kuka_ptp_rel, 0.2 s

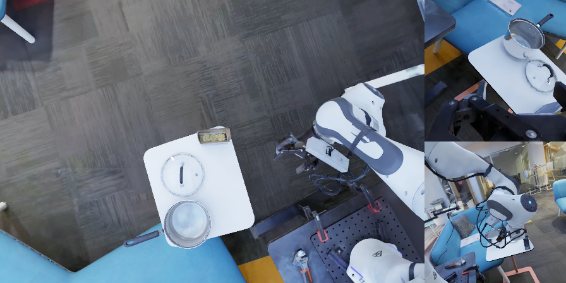R joints -4 15 -4 -132 50 111 7, 434 109 294, -23 73 -64, 81 51 29, 86. Camera 555 303 1391, 5 -3 -100, -49 -87 0

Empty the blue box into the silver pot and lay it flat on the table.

PTP_REL {A1 -1.70, A2 8.17, A3 0.61, A4 3.90, A5 9.43, A6 -0.19, A7 0.49}
